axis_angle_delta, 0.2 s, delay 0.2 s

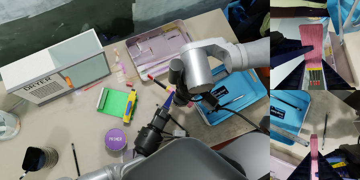R 223 -256 166, -18 -7 -98, -35 94 0, 15. L 258 -233 157, 44 -90 0, 0 0 -100, 40. Camera 172 -11 982, 21 -13 -97, -53 -85 0

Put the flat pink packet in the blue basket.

right gripper: 0.0
left position: 0.0 0.0 0.0; gripper: 5.6
